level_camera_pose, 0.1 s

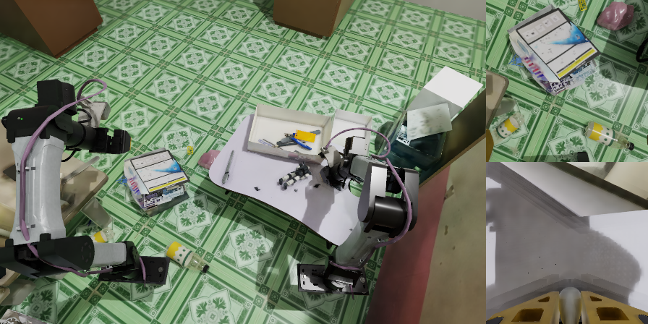R 312 880 480, -16 91 38, 92 0 39, 13. L -379 586 420, 4 89 45, 100 -1 -6, 94. Camera 896, -1 85 52, 100 1 0
R578720370484591538592500539013 L405647355504589545600499494094

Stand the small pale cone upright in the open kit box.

R578718370483591539592500539000
